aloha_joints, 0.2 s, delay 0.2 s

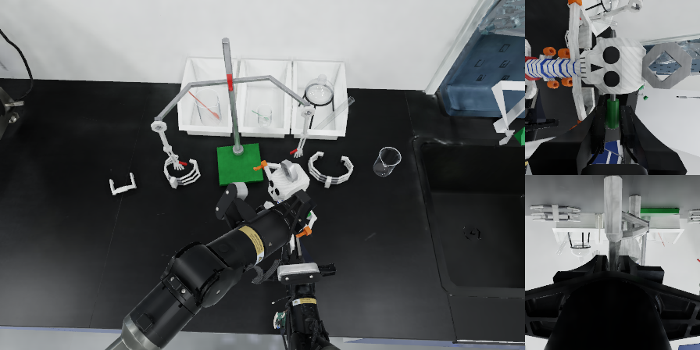R joints 46 115 -42 45 -62 -14, 396 -71 91, 98 13 -18, -13 99 -1, 8. L joints -41 103 -99 -11 31 -74, 389 -71 306, 62 -63 -47, 24 -42 88, 12. Camera 170 -13 839, 47 2 -88, 4 -100 0
[-0.716, 1.791, -1.722, -0.193, 0.539, -1.287, 0.12, 0.802, 2.016, -0.739, 0.780, -1.080, -0.249, 0.08]

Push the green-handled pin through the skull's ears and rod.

[-0.712, 1.792, -1.724, -0.196, 0.539, -1.283, 0.00, 0.805, 2.018, -0.736, 0.778, -1.067, -0.245, 0.00]
